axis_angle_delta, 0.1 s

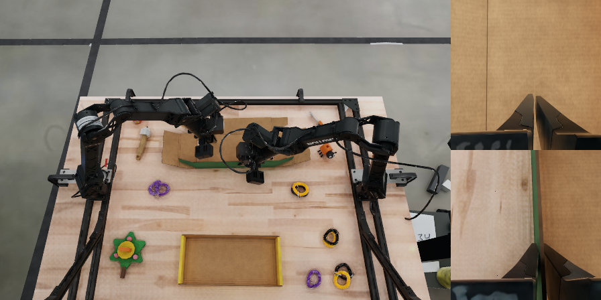R 97 -35 44, 0 59 -81, 100 2 1, 2. L 182 63 51, 0 -42 -91, -100 -1 1, 1. Camera -301 6 1047, 41 1 -91, 0 -100 -1

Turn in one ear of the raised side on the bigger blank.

right position: 0.0 0.0 0.0; rotation: -0.08 -0.97 -0.22 0.1; gripper: 0.1
left position: -1.0 0.8 0.6; rotation: 1.00 0.03 0.07 1.3; gripper: 0.1
